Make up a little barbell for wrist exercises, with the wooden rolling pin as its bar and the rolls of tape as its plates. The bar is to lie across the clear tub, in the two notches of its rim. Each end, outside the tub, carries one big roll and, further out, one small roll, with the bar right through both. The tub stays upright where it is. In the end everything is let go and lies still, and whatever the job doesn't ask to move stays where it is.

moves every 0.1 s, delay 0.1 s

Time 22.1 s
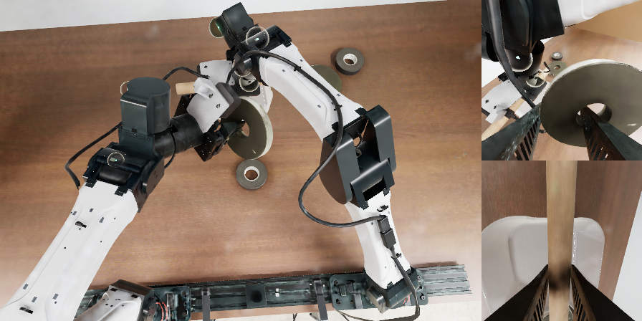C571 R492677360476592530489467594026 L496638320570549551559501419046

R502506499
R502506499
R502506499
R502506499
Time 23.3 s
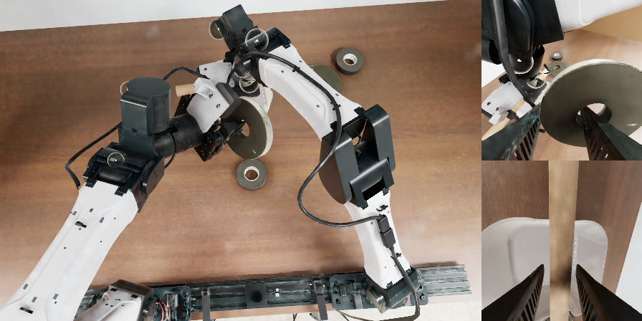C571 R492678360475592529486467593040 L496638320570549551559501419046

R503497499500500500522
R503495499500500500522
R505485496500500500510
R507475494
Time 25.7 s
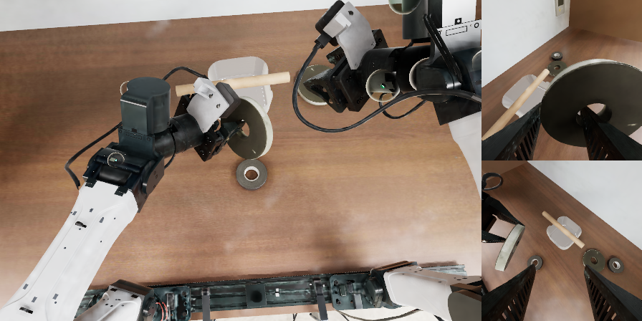C571 R529616327444569545565503576061 L496638320570549551559501419046

R487506460489515523500
R483512460488514523500
R483510468490510518500
R484512471490510516500
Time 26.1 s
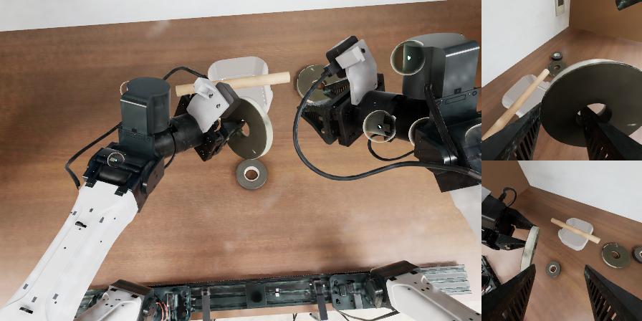C571 R526622315436559548572526564061 L496638320570549551559501419046

R484512476492509515500
R486514477492508513500
R490510482493508510500
R492507486494508508500
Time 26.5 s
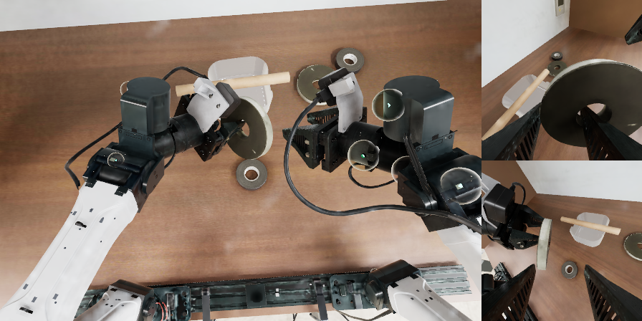C571 R521627308431554548571538559061 L496638320570549551559501419046

R494505490496507507500
R496503492497506506500
R497502493498506505500
R496501493499505504500
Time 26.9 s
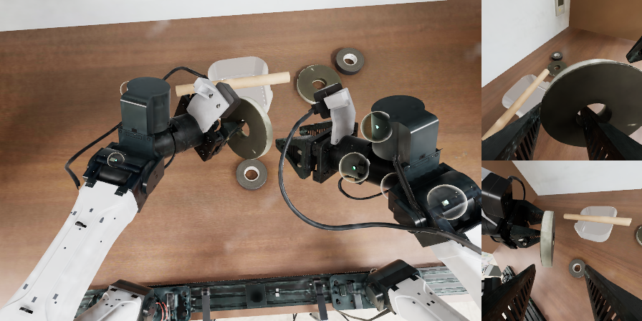C571 R518631305429553548571547553061 L496638320570549551559501419046

R497500494500505504500
R497500495500504503500
R498500495500504503500
R499497496501504502500
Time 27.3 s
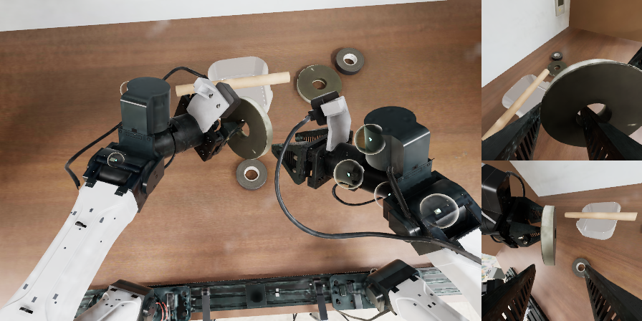C571 R517633303429552548570549551061 L496638320570549551559501419046

R500495497501503502500
R501493499502503502500
R501493499502502501500
R501494499502502501500
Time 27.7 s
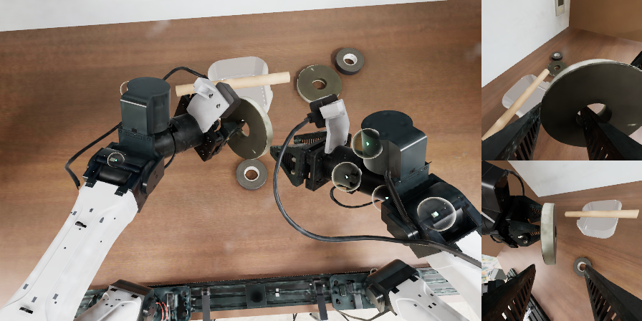C571 R516633303429551548570550550061 L496638320570549551559501419046

R501493499502502501500
R501495499
R500497500
hold
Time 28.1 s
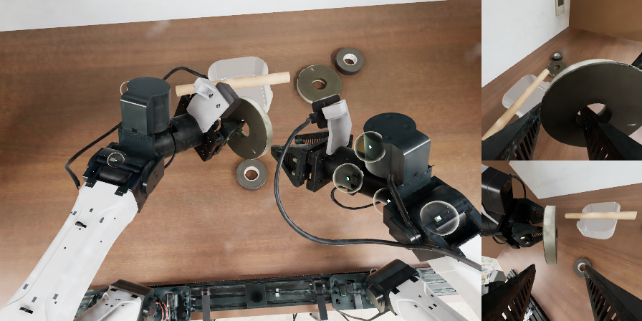C571 R517632303429550550571550550061 L496638320570549551559501419046

hold
hold
hold
R496499501501500500496
R493498502
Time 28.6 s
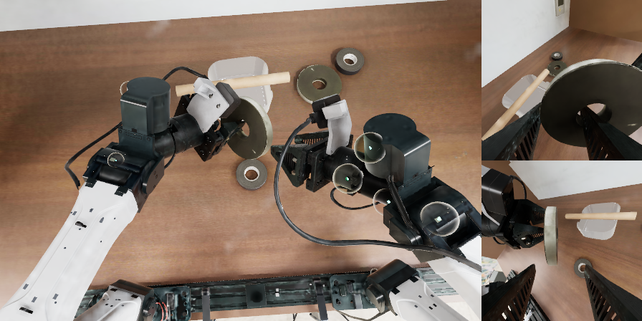C571 R516632303429550550571550550060 L496638320570549551559501419046

R487500505501499499492
R484501509500499499494
R488500508
R489497509501501499494
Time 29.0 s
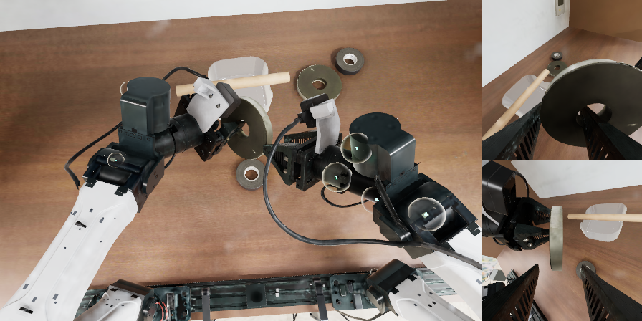C571 R512633303429550549570550551053 L496638320570549551559501419046

R488492509503501500494
R488493510
R490492510
R493490509
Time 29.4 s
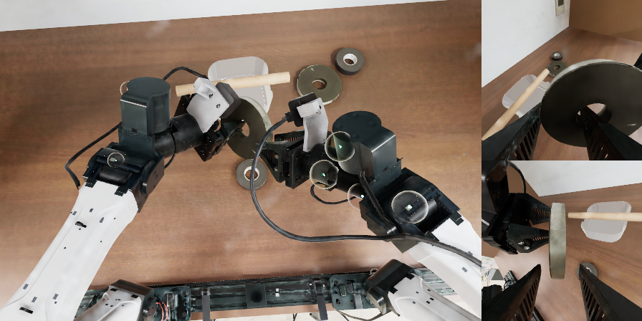C571 R508636305429551549571548551047 L496638320570549551559501419046

R493490508
R493490508
R491492509
R492492508
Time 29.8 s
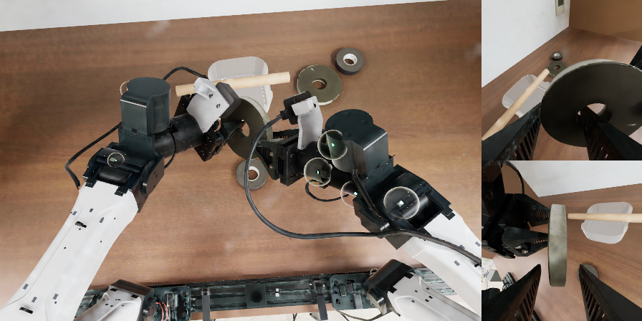C571 R507636306430551549571548551047 L496638320570549551559501419046

R494491507
R496489505
R497488505
R497488505
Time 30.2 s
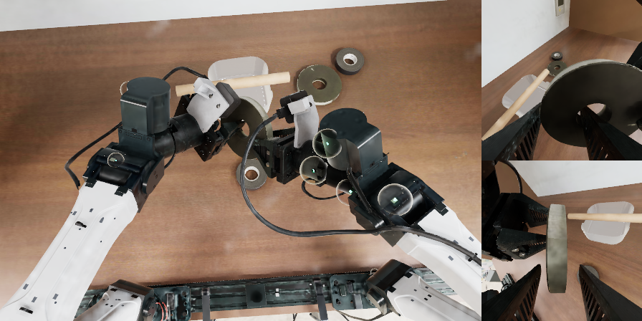C571 R506637307430552549571548551047 L496638320570549551559501419046

R497488505
R498491504
R499495502
R500498501
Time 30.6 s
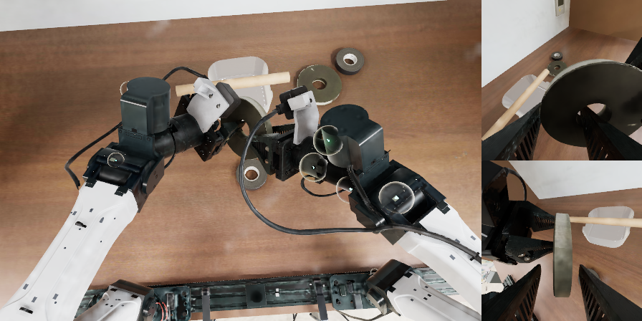C571 R505634308429550550571548552047 L496638320570549551559501419046

R500499501500499500460
R500500500500499500460
R501500500500500500477
R499500499500499501484
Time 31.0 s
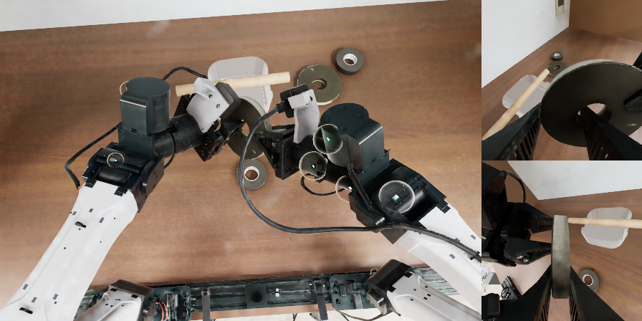C571 R506634308430550551571548551017 L496638320571549552559501419046

R500500499500499501484
R500500499500499501484
hold
R498500498
R498500498
R499500498
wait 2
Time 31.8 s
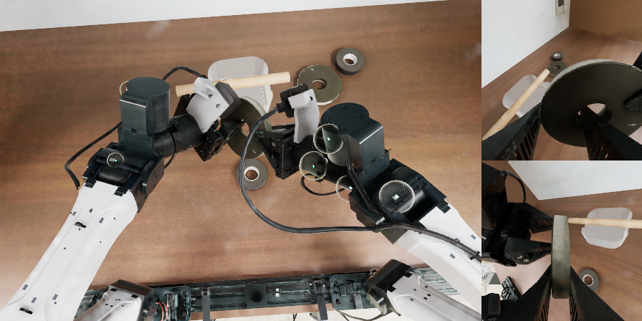C571 R506634308430550551571548551017 L496638320570549552559501419046

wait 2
L501501500499501500514
L501501500499501500511
L501501500500501500509
R500497501
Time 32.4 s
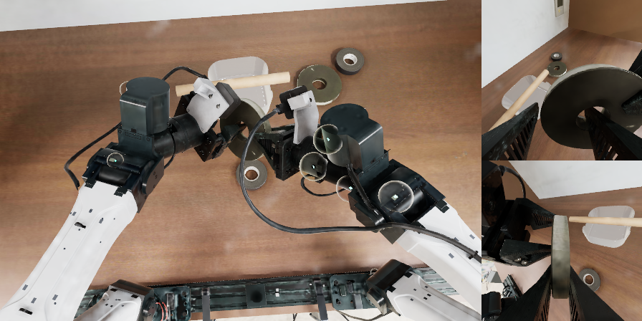C571 R505635308429550550570549552017 L496638320571548551558501419057

R501498501
R501498501
R500498501 L497499499
R500498501 L495498498
R502499503 L490494494
R504500504 L485490490500500501500
R507501510501502497490 L477491499500501504500
R510503518502505494490 L472493509500502507500
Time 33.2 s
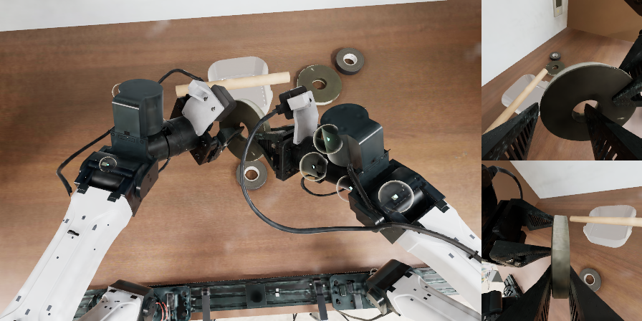C571 R506635308429550549570549552017 L493636317571549550557499418057

R511499524504507491490 L472502523499504510500
R511491529506509489490 L474513532498506512500
R510480532509510489490 L477519533498507512500
R509470533512511489490 L476521532499508512500
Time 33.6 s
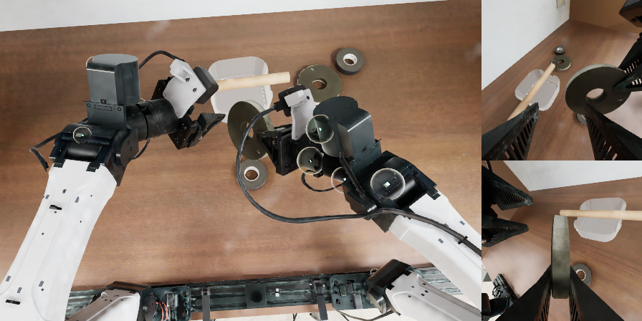C571 R508640312436559549576543548017 L485635324568556546555501417057

R510469532511512488490 L475521531500509511500
R510470530511512487490 L473523533499509511500
R507474525510510489490 L479521524499508508500
R507473522509510489490 L478523522499508507500
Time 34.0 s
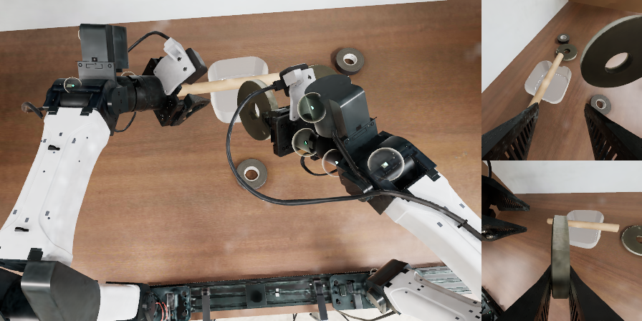C571 R510636319448563558585531542017 L478640334566564539549503413057

R508472521509510487490 L475525521498509506500
R509470524509511486490 L470529526497509507500
R508471522510509489490 L476527520498508505500
R510473522510510489490 L476528517499508504495
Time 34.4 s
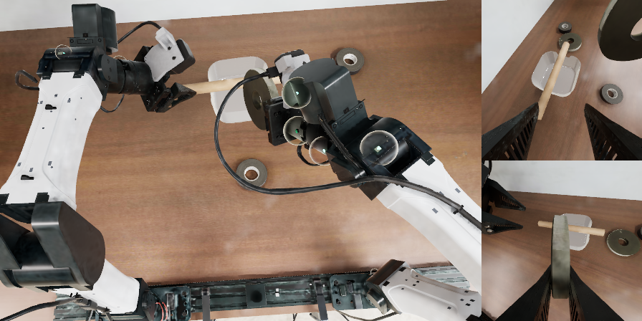C571 R511632323459567562590520538017 L471646342564569533543503410057

R513476521509510487490 L474529514498509503495
R514477522508511484490 L469533517497509503500
R513478520508509487490 L475531513497508502500
R516481521509509487490 L475532511498509502500
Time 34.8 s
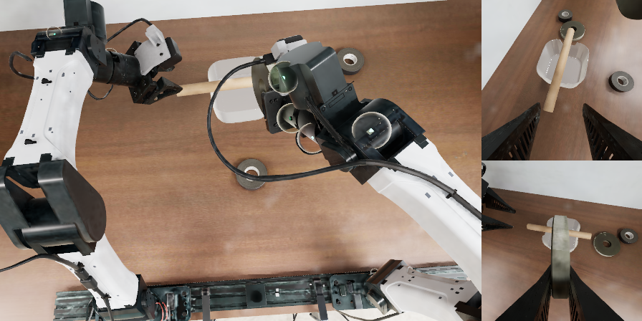C571 R513629328473571565595507532017 L462654348564572526535502406052

R519484523508510485490 L474533509497509500500
R523487526508511482490 L469538511497509500500
R520488522508509486490 L476533506497507500500
R526494524508510485490 L483533503498507499500
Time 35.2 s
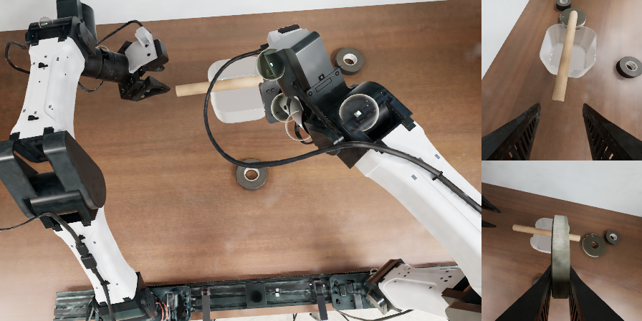C571 R515630332485572567596494528017 L454663352566573520529500404052

R531500528507510483490 L487532502499507499500
R534503531507511482490 L487533502498506498500
R536508533506511482490 L490533499496504498500
R536510531507510483490 L495529498496503498500
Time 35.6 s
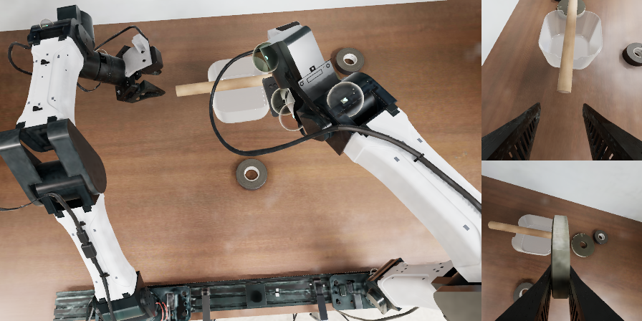C571 R520634338495573568596484524017 L451668354567572517523501403052

R538515530506510483490 L499524498497502499500
R533514521504509484490 L500520497496502499500
R534522518501508483490 L500518496496501499500
R534525519502508484490 L500518495495501498500
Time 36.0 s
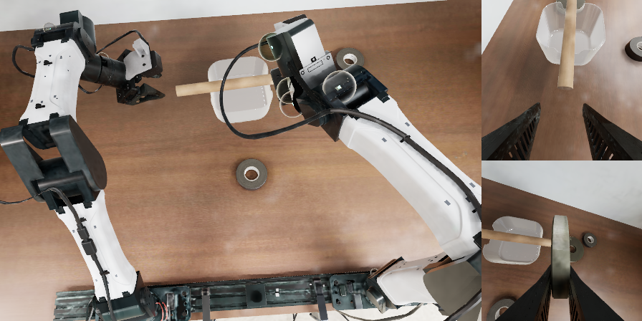C571 R526639345505571571595475519017 L451671354567572516522501402052

R537529522502508484490 L500516495495501499500
R535524516501508485490 L500516495495501499500
R534525516500508485490 L500516495495501499500
R533525518501507486490 L500513496496501499500
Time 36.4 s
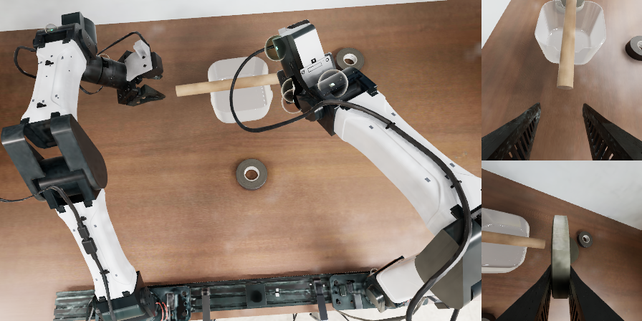C571 R532649351512570570593468517017 L451673354568572515521500402052

R536529521502508485490 L499507497
R533524513500507486490 L499501498
R528525510499507486490
R522523511501507487490
